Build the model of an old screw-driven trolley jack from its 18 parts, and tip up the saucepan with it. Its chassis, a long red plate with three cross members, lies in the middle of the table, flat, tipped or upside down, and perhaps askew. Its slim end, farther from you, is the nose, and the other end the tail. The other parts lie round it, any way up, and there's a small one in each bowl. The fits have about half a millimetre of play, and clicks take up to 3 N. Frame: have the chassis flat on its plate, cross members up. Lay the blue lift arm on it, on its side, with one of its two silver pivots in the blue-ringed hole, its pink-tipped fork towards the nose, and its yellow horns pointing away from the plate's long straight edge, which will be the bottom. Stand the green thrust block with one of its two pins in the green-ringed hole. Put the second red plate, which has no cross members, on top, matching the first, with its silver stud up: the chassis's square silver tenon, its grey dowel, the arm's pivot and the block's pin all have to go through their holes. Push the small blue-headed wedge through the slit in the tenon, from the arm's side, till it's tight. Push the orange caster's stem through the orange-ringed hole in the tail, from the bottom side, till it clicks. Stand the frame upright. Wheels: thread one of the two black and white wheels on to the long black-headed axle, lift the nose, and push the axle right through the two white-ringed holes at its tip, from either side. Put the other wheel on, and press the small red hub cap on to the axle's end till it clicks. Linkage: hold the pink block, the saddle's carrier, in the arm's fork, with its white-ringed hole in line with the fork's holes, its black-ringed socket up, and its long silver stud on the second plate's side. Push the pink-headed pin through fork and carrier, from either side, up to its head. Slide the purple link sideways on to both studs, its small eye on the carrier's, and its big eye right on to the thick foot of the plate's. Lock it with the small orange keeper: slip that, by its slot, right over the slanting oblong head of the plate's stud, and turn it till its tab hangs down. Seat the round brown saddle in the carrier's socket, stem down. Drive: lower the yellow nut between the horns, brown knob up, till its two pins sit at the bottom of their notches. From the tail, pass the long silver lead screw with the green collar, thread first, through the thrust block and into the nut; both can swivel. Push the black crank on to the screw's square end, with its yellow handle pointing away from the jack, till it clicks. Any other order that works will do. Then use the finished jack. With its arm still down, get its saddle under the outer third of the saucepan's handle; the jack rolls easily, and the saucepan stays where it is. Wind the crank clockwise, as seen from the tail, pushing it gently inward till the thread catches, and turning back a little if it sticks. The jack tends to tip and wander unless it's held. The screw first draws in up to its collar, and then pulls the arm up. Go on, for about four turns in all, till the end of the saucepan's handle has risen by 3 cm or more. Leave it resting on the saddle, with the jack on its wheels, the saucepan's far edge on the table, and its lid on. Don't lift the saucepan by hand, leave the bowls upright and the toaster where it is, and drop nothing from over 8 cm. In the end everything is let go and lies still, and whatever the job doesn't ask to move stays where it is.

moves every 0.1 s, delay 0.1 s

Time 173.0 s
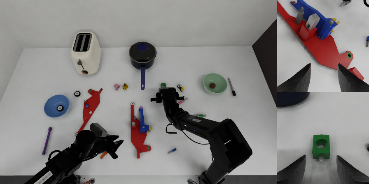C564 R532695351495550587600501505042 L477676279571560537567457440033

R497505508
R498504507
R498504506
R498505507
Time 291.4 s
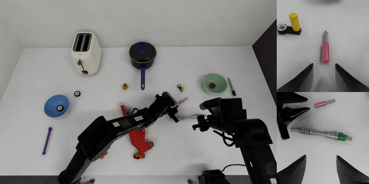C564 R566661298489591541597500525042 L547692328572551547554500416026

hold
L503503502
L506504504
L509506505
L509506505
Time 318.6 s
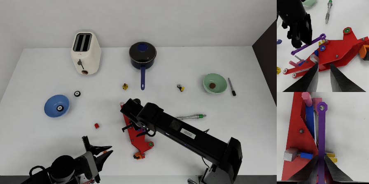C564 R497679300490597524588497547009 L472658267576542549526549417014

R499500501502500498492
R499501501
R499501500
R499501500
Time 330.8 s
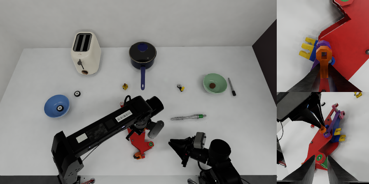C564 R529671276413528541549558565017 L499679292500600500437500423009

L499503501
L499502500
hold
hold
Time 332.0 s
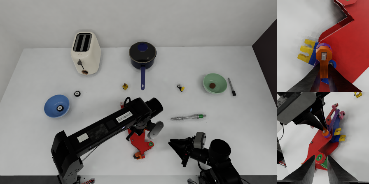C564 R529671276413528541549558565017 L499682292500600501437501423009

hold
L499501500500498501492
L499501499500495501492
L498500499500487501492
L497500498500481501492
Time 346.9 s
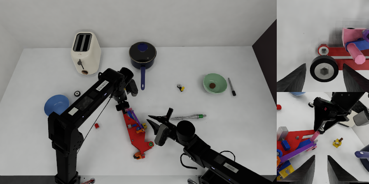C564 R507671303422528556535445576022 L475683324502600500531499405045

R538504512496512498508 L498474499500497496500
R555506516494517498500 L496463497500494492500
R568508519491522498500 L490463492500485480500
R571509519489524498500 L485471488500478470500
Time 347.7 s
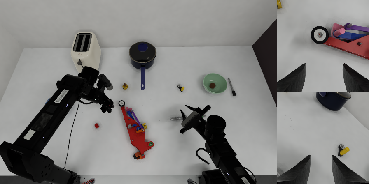C564 R558675319467544583573456553029 L463667316550586513562474426045

R571505518488524505500 L478486489508481469500
R571506518488523506500 L479485490508484473500
R571505519489521508500 L486486494507490482500
R571505520489520509500 L490488496505494489500
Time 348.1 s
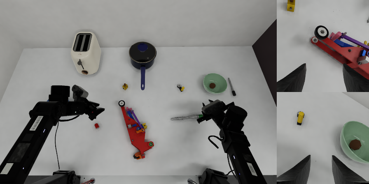C564 R583677326489555583588467534029 L454664312568566531568459439045

R570507520489518511500 L497492499504498494500
R569508520490517512500 L500496500503500497500
R567512520490515514500 L502497501
R565514521490513515500 L501497501
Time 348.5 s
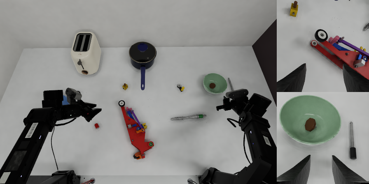C564 R616680336503566575598484510029 L452662311571560536567456441045

R548521519491509514500 L501497501
R532526517492506513500 L501497501
R513524512495502509500 L501498501
R503518507498500505500
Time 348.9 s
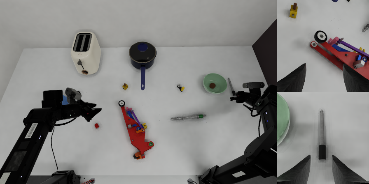C564 R630688342501574568600498501029 L452661311572560536567456440045

R498509504
R498502503
R498500502
R499500501
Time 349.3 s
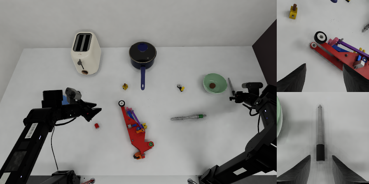C564 R631691343500574567600500500029 L452661311572559537567457439045

R498500501
R498500501
hold
hold
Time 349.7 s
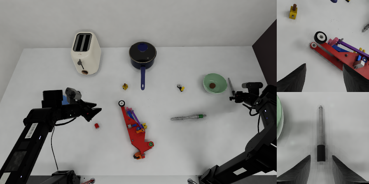C564 R630691343499574567600501501029 L452661311572559537567457439045

hold
hold
R500504502501499500500
R500508504503498500500
R500510507504498499500
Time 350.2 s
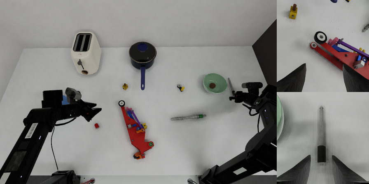C564 R630692344498574568600502501029 L452661311572559537567457439045

R500510508503499499500
R501508508
R500507506502499499500
R501504504
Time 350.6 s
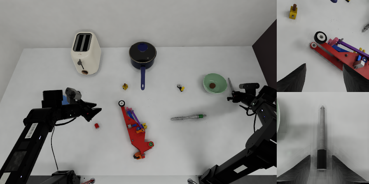C564 R630695347497572570600501503029 L452661311572559537567457439045

R500503504
R500504505
R500504505
R501503504
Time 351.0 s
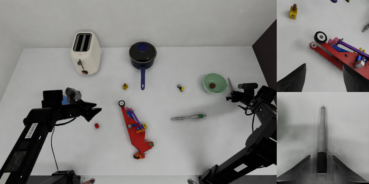C564 R630697348497571570600500504029 L452661311572559537567457439045

R501501503
R501501502
R501501502
R502501501500501500470
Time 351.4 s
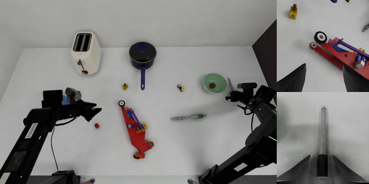C564 R630698349497571571600500504029 L452661311572559537567457439045

R502501501500501500470
R501501500500501500484
R501501500500501500487
R501501500500501500487
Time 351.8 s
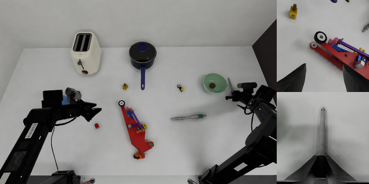C564 R630698349497570571600501504014 L452661311572559537567457439045

R501501499499501500487
hold
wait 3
R500493499
R500484499500501501490
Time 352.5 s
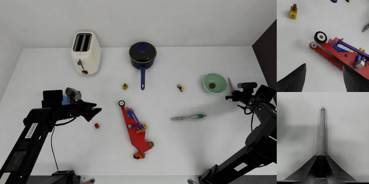C564 R630698349497571571600501503014 L452661311572559537567457439045

R486467497499506510490
R474450497500511518490
R458443496500513523490
R446445494498513526490
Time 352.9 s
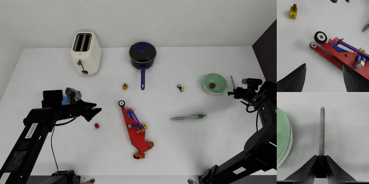C564 R625686348495572569599514492014 L452661311572559537567457439045

R438450492496511527490
R436453491496510527490
R435457489494509526490
R434458489493509525490
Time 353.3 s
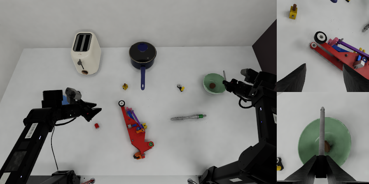C564 R599666344480573565586545475014 L452661311572559537567457439045

R431461489491507525490
R431463488490506525490
R430467487488506524490
R429469487487505523490
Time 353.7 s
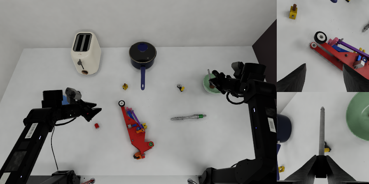C564 R576654341466574558570562463014 L452661311572559537567457439045

R429472487485504522490
R428475487483504521490
R427481487481504519490
R428485487479504518490
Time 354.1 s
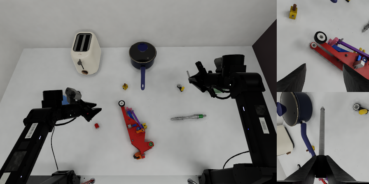C564 R548644337449573545551568447014 L452661311572559537567457439045

R428488487478504517490
R428491486476505515490
R428495487474506513490
R427499486473507511490
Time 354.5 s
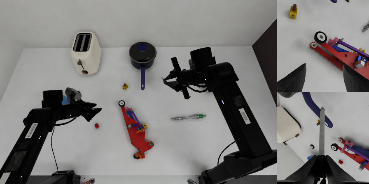C564 R519641332437573527536558427014 L452661311572559537567457439045

R428505487472509509490
R429509487471510508490
R434517488470512506490
R438522488470514504490
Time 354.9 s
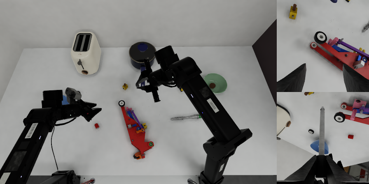C564 R487645327431573506521528406014 L452661311572559537567457439045

R456527492474514502490
R471528495478514502490
R487521500488509502490
R495515502495504501490
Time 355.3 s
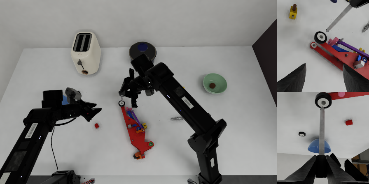C564 R474655324432573497507503400014 L452661311572559537567457439045

R498506501
hold
hold
R500498500
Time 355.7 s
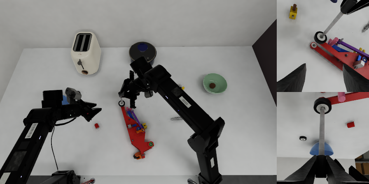C564 R474659324432573497505500400014 L452661311572559537567457439045

hold
R500498499
hold
hold
hold
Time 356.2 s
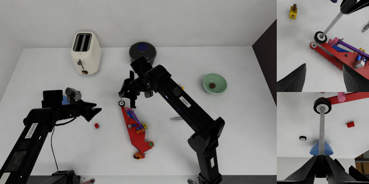C564 R474659324431572496505500400014 L452661311572559537567457439045

hold
R500499500501499501490
R500500500502498501490
R500502500502498500490
R500502500
R500504500
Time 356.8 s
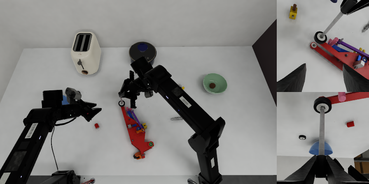C564 R474659324431572496506501400014 L452661311572559537567457439045

R500505501
R500506501
R500507501
R501508501
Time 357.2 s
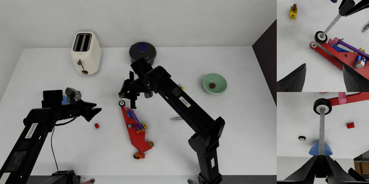C564 R474661324431572496506500400014 L452661311572559537567457439045

R501507501
R500505501
R500505501
R501504501
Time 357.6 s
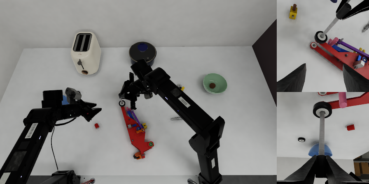C564 R474662324431572496507501400014 L452661311572559537567457439045

R501503501
R501502501
R501502501
R502502501
R502502500
R501501500
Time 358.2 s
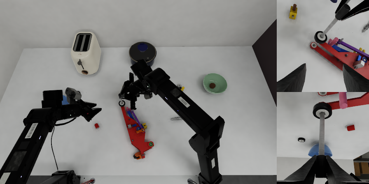C564 R473663324430572496507501400014 L452661311572559537567457439045

hold
hold
R501504500
R500507500
R499511500500499499490
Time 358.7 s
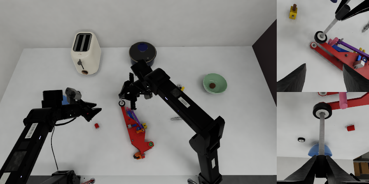C564 R474664324431572496507501400014 L452661311572559537567457439045

R499511500
R499513500500499499490
R498515501
R498515501500500498490
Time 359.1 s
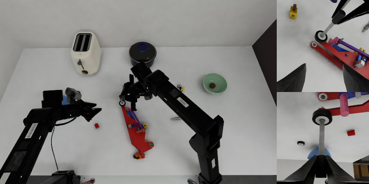C564 R474667324431573496508502400014 L452661311572559537567457439045

R498514501
R497511500
R497510500
R497510501
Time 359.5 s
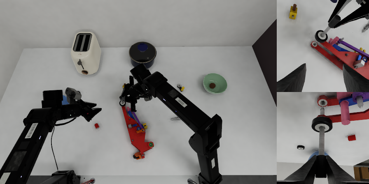C564 R474670324433574497508502400014 L452661311572559537567457439045

R497511501499499499490
R497508500
R497507500
R497507500
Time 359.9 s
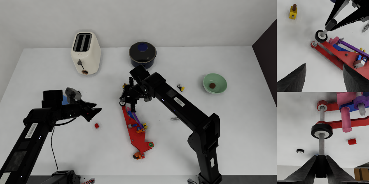C564 R474673324434575496508501400014 L452661311572559537567457439045

R497506500
R497504500
R497503500
R497503500
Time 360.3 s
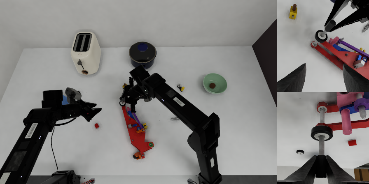C564 R474674325434575496508501400014 L452661311572559537567457439045

R497503500
R497503499
R498502499
R498501500
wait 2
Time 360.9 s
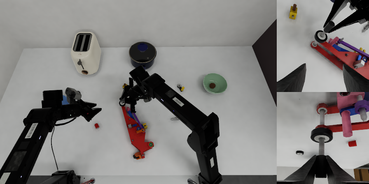C564 R473675324434575495508501400014 L452661311572559537567457439045

hold
hold
R499499500500500500514
R499499500500500500513
R500500500500500500510
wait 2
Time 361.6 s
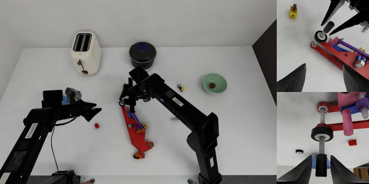C564 R473675325434575495508501400025 L452661311572559537567457439045

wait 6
R505495499
R509490500
R521480499508495499500
R531470499515490498500
R542473495527480495500
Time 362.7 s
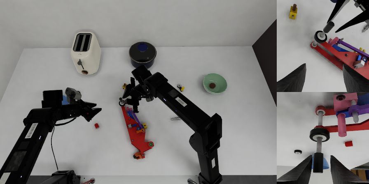C564 R479669324435576497514508401025 L452661311572559537567457439045

R548483490535473491500
R551490487538469488500 L507502497498502502485
R552491487539467487500 L514503494496505504485
R555493486538465485500 L529503487491511513491
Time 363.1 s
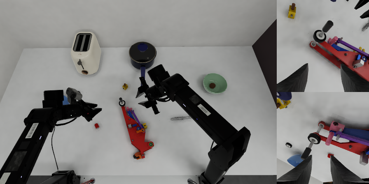C564 R499665318443582507550542424025 L455662310572561533565457438032

R556494486537465483500 L540504482488516521500
R561495485535465480500 L544505477487521529500
R563495483534464478500 L541507476487522535500
R567496481531465475500 L535508477491523538500
